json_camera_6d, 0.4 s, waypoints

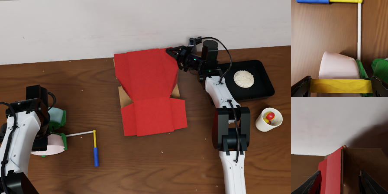R 102 -183 993, -81 -38 45, 30 40 87, 40. L -380 148 804, -44 47 77, -18 -88 43, 61. Camera 896, -1 -47 -88
{"right": {"position": [0.102, -0.183, 0.993], "rotation": [0.509, -0.836, 0.205, 0.299, 0.396, 0.868], "gripper": 0.040}, "left": {"position": [-0.380, 0.148, 0.804], "rotation": [-0.881, -0.048, -0.471, -0.183, -0.883, 0.432], "gripper": 0.061}}

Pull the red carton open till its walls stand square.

{"right": {"position": [0.102, -0.184, 0.993], "rotation": [0.509, -0.837, 0.200, 0.313, 0.397, 0.863], "gripper": 0.040}, "left": {"position": [-0.385, 0.157, 0.804], "rotation": [-0.867, -0.095, -0.489, -0.169, -0.867, 0.469], "gripper": 0.048}}
